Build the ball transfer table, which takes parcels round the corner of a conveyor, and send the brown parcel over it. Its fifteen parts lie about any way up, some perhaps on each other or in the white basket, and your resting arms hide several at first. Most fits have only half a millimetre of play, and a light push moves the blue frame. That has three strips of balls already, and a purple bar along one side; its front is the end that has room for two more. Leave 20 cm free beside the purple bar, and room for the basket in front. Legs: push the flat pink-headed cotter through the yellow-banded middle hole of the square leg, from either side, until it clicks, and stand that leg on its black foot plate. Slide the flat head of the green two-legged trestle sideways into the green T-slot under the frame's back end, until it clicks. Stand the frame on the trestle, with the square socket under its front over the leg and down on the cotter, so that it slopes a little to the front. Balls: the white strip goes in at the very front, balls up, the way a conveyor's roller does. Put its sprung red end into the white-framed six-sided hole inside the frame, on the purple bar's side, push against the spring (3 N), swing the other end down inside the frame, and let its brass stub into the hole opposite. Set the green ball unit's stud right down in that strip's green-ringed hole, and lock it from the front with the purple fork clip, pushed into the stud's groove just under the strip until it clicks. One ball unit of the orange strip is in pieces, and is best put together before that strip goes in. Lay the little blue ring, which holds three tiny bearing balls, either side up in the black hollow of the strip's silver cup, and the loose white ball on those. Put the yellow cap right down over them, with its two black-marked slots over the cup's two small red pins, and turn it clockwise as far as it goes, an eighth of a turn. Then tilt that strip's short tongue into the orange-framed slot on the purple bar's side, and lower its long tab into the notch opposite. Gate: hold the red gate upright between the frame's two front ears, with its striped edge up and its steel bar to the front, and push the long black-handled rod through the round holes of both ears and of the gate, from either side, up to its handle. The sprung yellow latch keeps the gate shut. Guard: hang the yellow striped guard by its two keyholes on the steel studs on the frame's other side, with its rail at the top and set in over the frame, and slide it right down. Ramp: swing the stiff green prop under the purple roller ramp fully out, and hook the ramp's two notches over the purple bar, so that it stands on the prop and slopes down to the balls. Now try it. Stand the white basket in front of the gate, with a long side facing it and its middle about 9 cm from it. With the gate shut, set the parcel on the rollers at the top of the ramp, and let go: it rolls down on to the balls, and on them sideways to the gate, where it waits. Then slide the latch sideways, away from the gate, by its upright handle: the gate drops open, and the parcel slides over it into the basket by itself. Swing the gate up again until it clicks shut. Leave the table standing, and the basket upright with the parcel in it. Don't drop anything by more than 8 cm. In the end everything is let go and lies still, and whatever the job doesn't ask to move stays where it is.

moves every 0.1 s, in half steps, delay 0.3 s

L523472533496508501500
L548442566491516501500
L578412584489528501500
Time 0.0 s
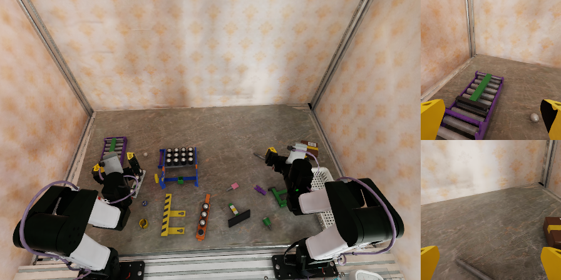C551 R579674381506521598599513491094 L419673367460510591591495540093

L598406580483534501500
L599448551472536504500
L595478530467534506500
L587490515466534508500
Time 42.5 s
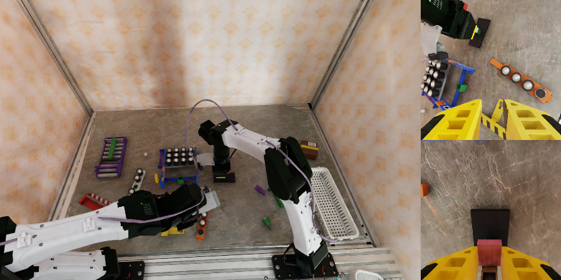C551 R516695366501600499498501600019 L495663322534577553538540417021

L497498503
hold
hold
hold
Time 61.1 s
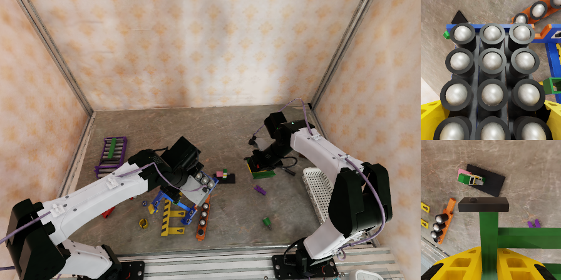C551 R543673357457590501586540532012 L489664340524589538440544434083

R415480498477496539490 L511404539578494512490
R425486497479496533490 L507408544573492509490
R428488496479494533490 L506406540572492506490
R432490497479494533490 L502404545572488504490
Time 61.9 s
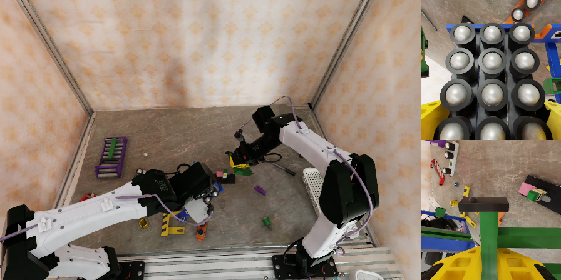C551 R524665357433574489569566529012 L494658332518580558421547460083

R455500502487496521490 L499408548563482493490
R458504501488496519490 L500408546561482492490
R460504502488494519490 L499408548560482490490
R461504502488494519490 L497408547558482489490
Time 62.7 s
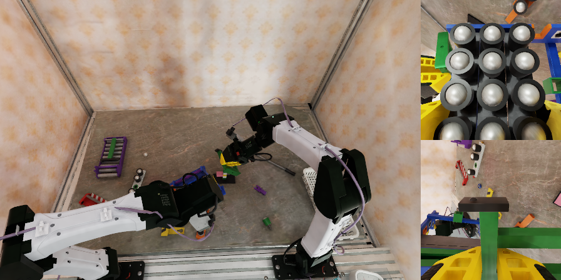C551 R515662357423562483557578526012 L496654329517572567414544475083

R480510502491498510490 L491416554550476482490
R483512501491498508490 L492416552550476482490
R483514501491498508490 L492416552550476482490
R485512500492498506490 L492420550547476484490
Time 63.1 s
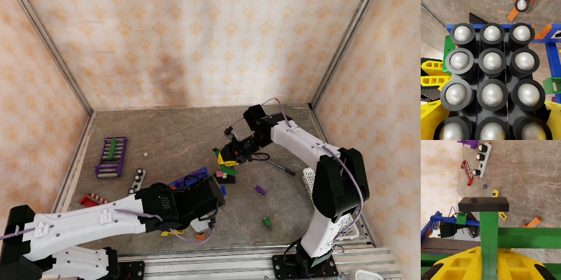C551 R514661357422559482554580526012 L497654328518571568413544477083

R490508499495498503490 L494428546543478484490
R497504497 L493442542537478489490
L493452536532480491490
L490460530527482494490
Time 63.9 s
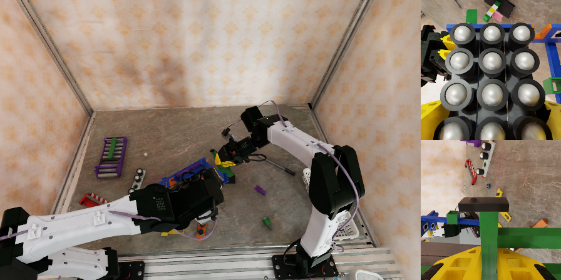C551 R511662357420556479552582524012 L497646333519558579418554480083

L491494508506494502490
L494498505
hold
hold
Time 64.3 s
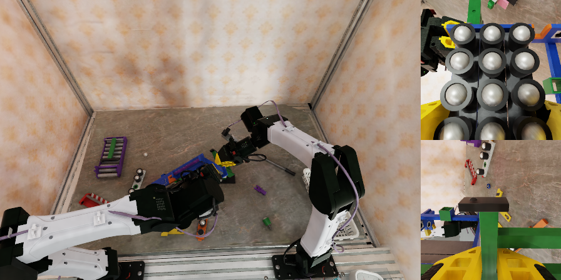C551 R511662357420556479552582524012 L496643334516554583419555480083

hold
hold
R498490493502500501490
R495478488505500504490
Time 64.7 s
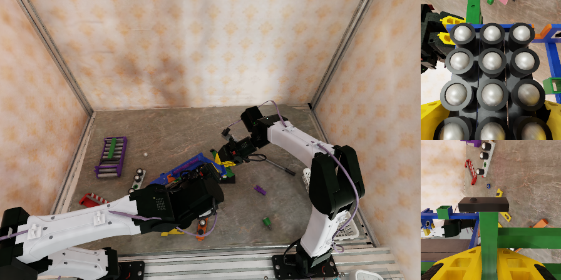C551 R511662357420556479552582524012 L496643335515553584419555480083

R494482486501500503490
R494486486499502502490
R495486488
R499486489
R499484489
R501484490
R501484490
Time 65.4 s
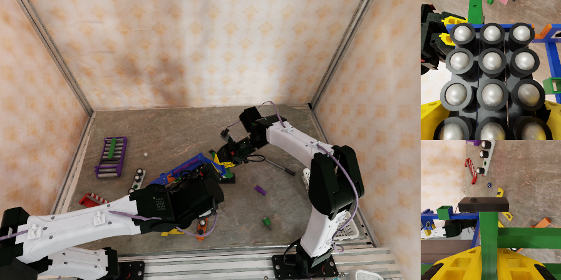C551 R510663356420556478552583522012 L496643335515553584419555480083

R501484492506500502490
R500484494506500502490
R499488496
R501496498
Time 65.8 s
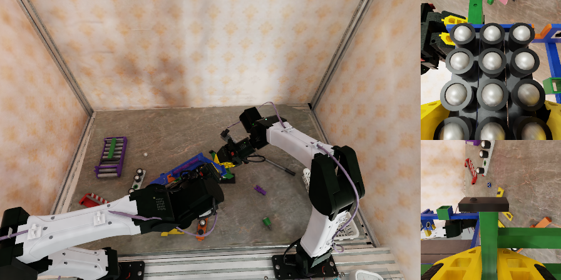C551 R510662355420556478552583522012 L496643335515553584419555480083

hold
hold
hold
hold
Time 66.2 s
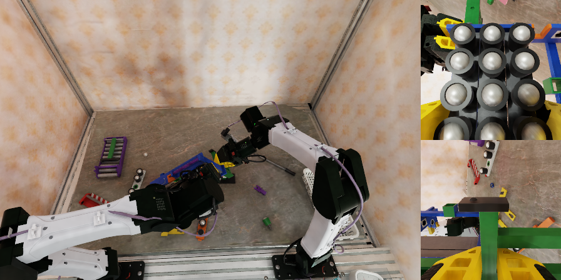C551 R510660355419556480551583523012 L496643335515553584419555480083

hold
R497500501
R496496501
R496498501
R497498501
R499498504
R499498504
R499498504
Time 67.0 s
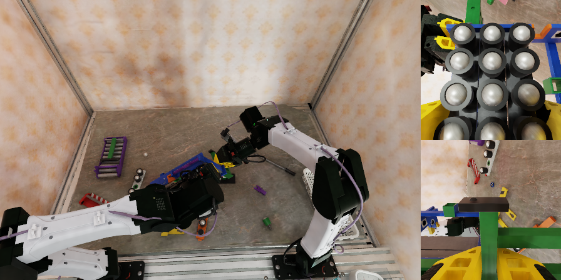C551 R510660354420556479551583523012 L496643335515553584419555480083

R499498504
R499498504
R499498504
R499498504
R499498504
R499498504
R499496504
R499496502
R499496502
R498496499
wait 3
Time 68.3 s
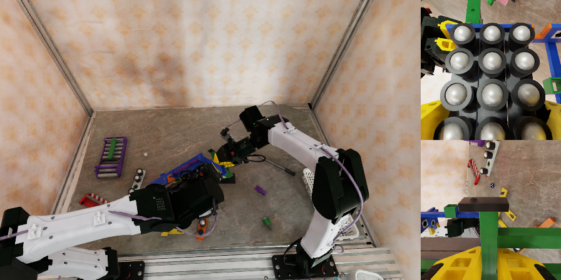C551 R510660355420556480551583523012 L496643335515553583419555480083

hold
R499498497
R499494497
R499494497
R499494497
R499494497
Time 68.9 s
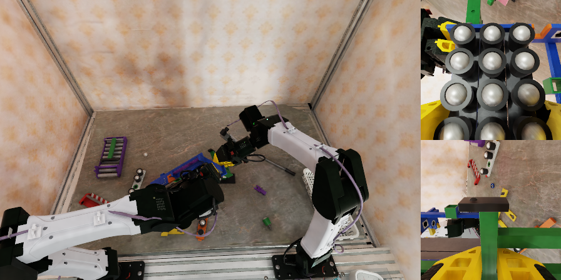C551 R509659355420556480552582524012 L496643335515553583419555480083

R499494497
R499494497
R499494497
R499496497
R499496497
R499496497
R499496497
R499496497
R499496497
R499496497
R499496497
R499496497
R498496499
hold
R498494499
R497492497
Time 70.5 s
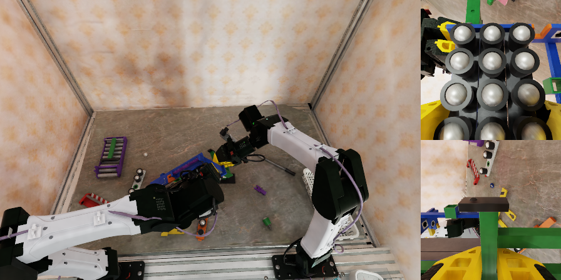C551 R509659355420557480552582523012 L496643335515553584419555480083

R496492499
R498492499
hold
R505504504
R505506504
R505506504
R505506504
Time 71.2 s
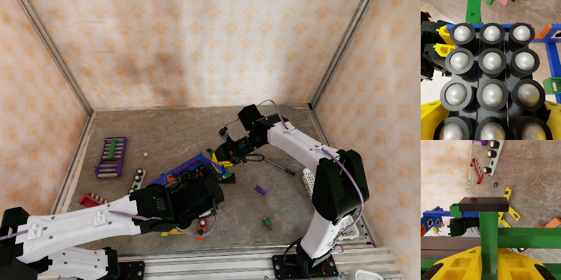C551 R508658354420556479551583523012 L496643335515553583419555480083

R505506504
R505506504
R503506503
R503506503
R502504501
R502504501
R502504501
R502504501
R502504501
R502504501
R502504501
R502504501
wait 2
R498498499
R494494498
R492488498
R490482499
R489478496
R485474495
R485470495
R485470495
R485470495
R483470495
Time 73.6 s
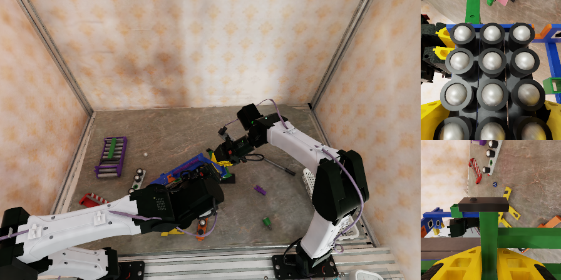C551 R507657353420557479553582522012 L496643335515553583419555480083

R483468495
R483468495
R487474496
R490480497
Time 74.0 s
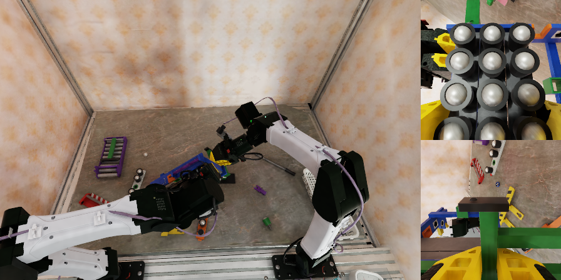C551 R506654353420557479553582522012 L496643335515553583419555480083

R494484498
R494484498
R494484498
R496488501
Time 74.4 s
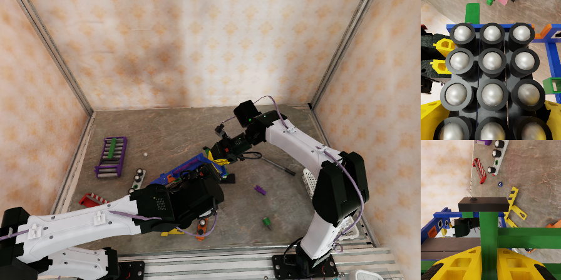C551 R505653352420557479553582522012 L496643335515553583419555480083

R497492501
hold
hold
hold
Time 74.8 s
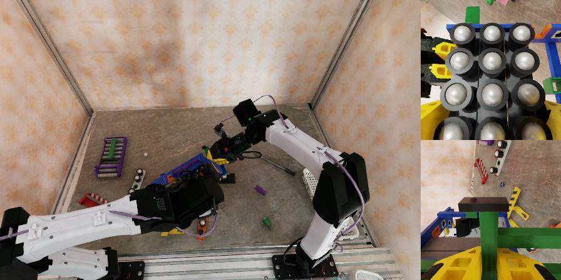C551 R504651352420556479552582523012 L496643335515553583419555480083

hold
R499498502501500503514
R499498502501500503506
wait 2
R499504502
R499504502
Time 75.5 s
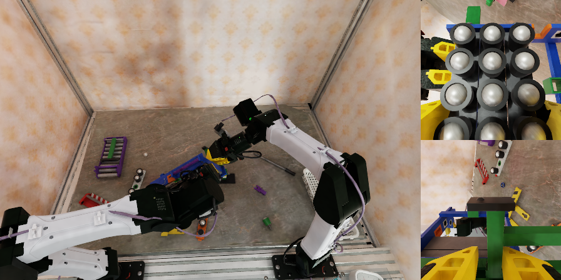C551 R504651352420556480552582523020 L496644335515553583419555480083

R497504501
R491492495
R483478493
R478466489
R471456485
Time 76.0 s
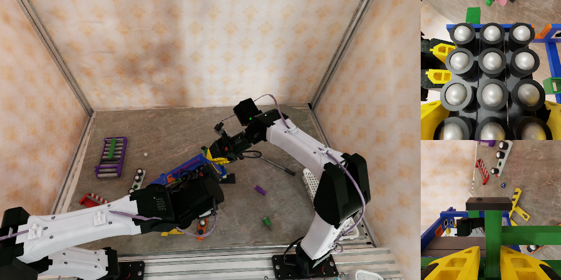C551 R504650352420556480552582523018 L496644335515553583419555480083

R471460480
R474462481
R477464480495500496500
R475462479495500496500
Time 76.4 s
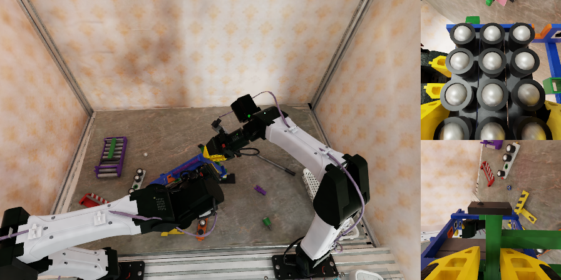C551 R501645352419555481550583525018 L496644335515553583419555479083

R477468480495500494500
R479476481494500494500
R484486484492502491500
R487496488492502491500
